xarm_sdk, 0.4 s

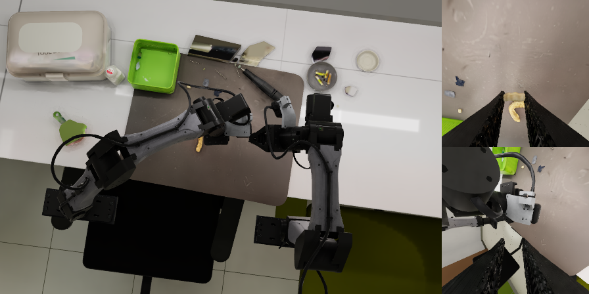R 233 -168 201, 0 76 -65, 18 -64 -74, 29. L 266 -65 58, 4 -10 -99, -99 -15 -3, 33. Camera 49 -103 1337, 13 2 -99, 13 -99 0
right.set_servo_cartesian([232.6, -167.8, 201.0, -131.3, -7.6, 6.9])
right.set_gripper_position(262)
left.set_servo_cartesian([265.8, -65.0, 57.8, -178.5, -6.0, -81.4])
left.set_gripper_position(296)

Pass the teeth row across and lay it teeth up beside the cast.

right.set_gripper_position(269)
left.set_servo_cartesian([254.7, -48.1, 27.1, -180.4, 0.8, -79.6])
left.set_gripper_position(0)
